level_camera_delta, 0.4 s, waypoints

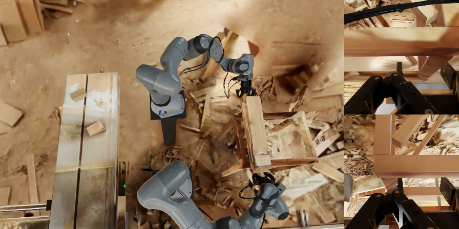R 543 1510 674, 5 65 -76, 100 0 7, 56. L 578 1513 166, -5 65 76, -100 -1 -6, 56. Camera 1355, 0 94 35, 100 0 0

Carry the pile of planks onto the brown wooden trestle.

R505538496498500500501 L501537511502499500500
